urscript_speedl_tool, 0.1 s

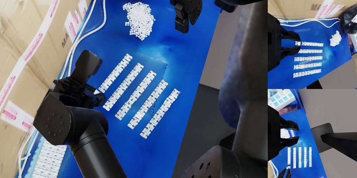R 149 836 433, 14 98 -11, -60 0 -80, 25. L -109 951 275, 25 90 35, 83 -1 -56, 19. Camera 987, 0 96 29, 100 0 0

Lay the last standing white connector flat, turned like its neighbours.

speedl(in_tool([0.000, 0.000, 0.000, 0.00, 0.00, 0.00]), a=5) # right
rq_move(187) # right
speedl(in_tool([0.017, -0.001, 0.012, -0.02, -0.64, 0.05]), a=5) # left
rq_move(213) # left
